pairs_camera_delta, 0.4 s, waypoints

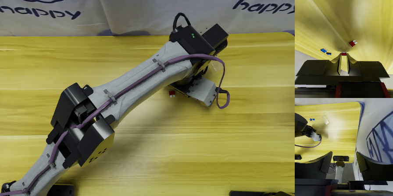R 368 -44 333, 0 -22 97, 100 2 0, 87. L 60 -58 636, 3 22 98, -53 83 -17, 18. Camera 629, -1 -23 -97

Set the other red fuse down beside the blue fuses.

R: position x=+0 y=+0 z=+0 grip=-41 | L: position x=-2 y=+3 z=+8 rotation rx=-0.9 ry=-0.9 rz=+0.2 grip=-13
